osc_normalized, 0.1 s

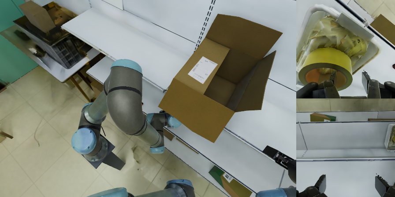R 376 -366 635, 48 0 -88, 1 100 1, 87. L 512 114 144, 44 35 -83, -61 79 1, 50. Camera 51 -58 1172, 39 30 -87, 61 -79 0

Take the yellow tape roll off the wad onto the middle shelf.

[0.000, 0.000, 0.000, 0.000, 0.000, 0.000, -0.99, 0.008, 0.005, -0.011, 0.000, 0.000, 0.000, -0.13]
